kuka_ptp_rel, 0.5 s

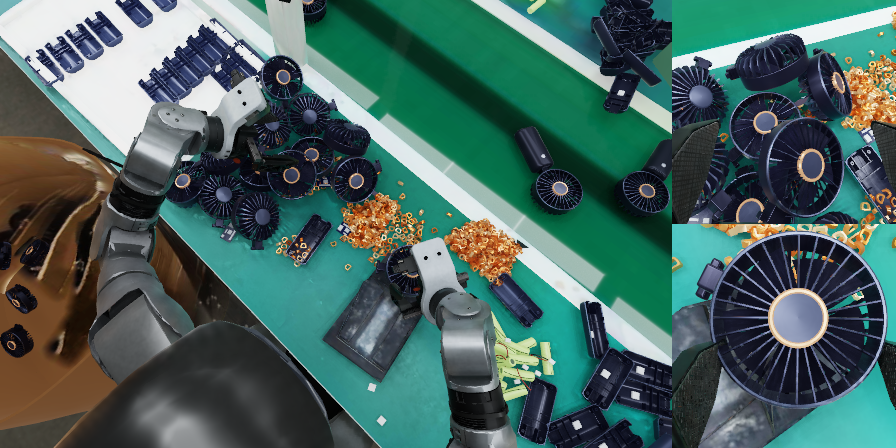R joints -55 -29 36 -7 27 77 30, 301 -14 56, 23 48 -85, 89 -46 -2, 77. L joints -14 56 34 -20 -19 75 -58, 295 276 165, 73 -33 -60, -37 -93 6, 82. Camera 117 -10 708, 23 23 -95, 70 -72 0

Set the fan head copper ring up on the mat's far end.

R: PTP_REL {A1 1.29, A2 0.40, A3 0.92, A4 1.02, A5 -0.44, A6 -2.08, A7 -0.76}
R: GRIP(65.0)
